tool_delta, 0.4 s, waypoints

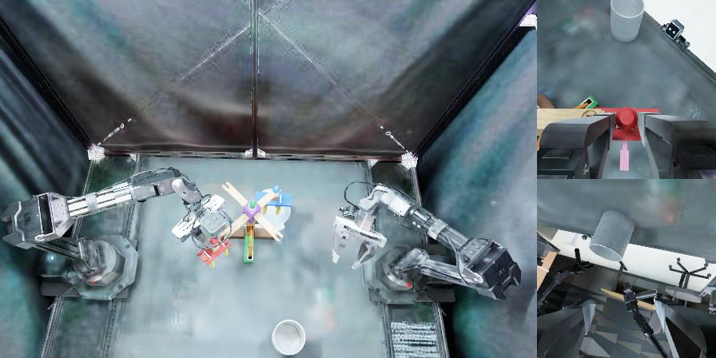R 250 1011 232, -40 55 -73, 91 33 -24, 51. L -117 979 283, 35 81 -46, -69 -10 -71, 19. Camera 1228, 3 90 43, 100 -3 0

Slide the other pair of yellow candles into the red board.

R485529465484532483501 L499498502499500500481
